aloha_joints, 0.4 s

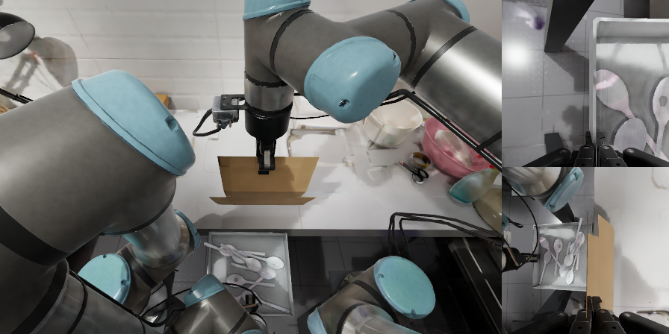R joints 121 -113 105 -80 -89 121, 199 -22 341, -4 0 -100, 100 0 -4, 3. L joints -44 -77 153 -153 -77 -45, -22 5 -74, 31 0 -95, 95 0 31, 4. Camera -108 9 750, 61 -1 -80, 0 -100 1
[-0.762, -1.352, 2.667, -2.667, -1.348, -0.781, 0.05, 2.114, -1.965, 1.829, -1.400, -1.550, 2.113, 0.03]

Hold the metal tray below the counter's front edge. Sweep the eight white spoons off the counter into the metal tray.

[-0.762, -1.352, 2.667, -2.667, -1.348, -0.781, 0.00, 1.935, -1.828, 1.734, -1.442, -1.558, 1.934, 0.00]
